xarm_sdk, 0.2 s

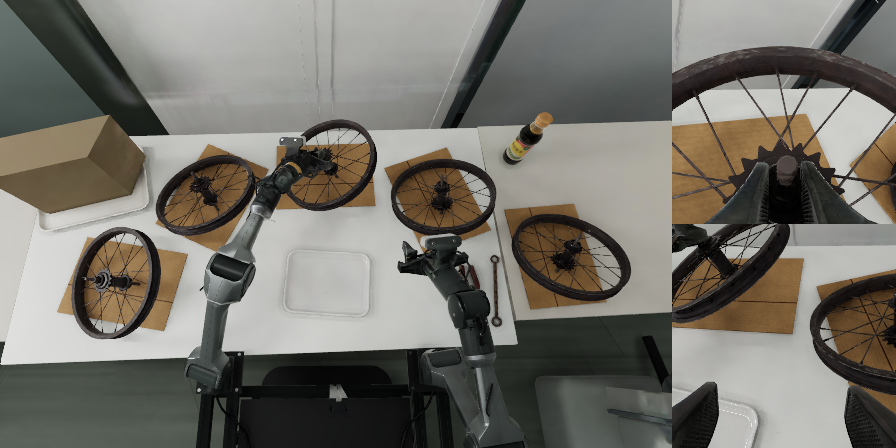R 266 -232 308, 75 21 -62, 15 -98 -15, 68. L 601 10 171, 70 -50 -51, -32 -86 40, 16. Camera 0 -10 1193, 34 -2 -94, -3 -100 1
right.set_servo_cartesian([266.1, -231.9, 307.5, -166.5, -50.1, -1.9])
right.set_gripper_position(575)
left.set_servo_cartesian([600.8, 10.4, 171.4, 141.4, -49.6, 10.6])
left.set_gripper_position(139)

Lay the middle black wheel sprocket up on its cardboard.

right.set_servo_cartesian([266.0, -231.9, 307.4, -166.5, -50.1, -1.9])
right.set_gripper_position(562)
left.set_servo_cartesian([601.2, 8.2, 155.3, 141.4, -49.4, 10.6])
left.set_gripper_position(0)
